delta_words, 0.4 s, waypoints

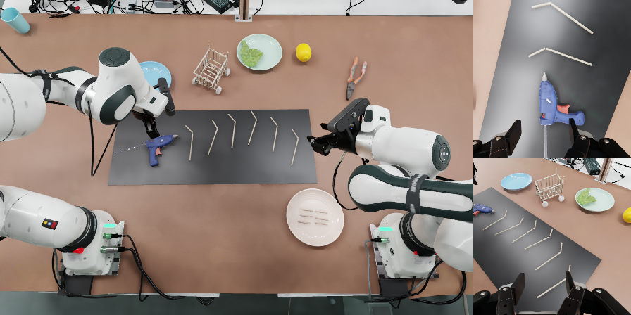R 245 780 380, -46 74 50, 74 0 68, 61. L -287 877 449, -1 100 -1, 32 0 -95, 66. Camera 1017, 0 93 36, 100 0 0

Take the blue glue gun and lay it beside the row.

done
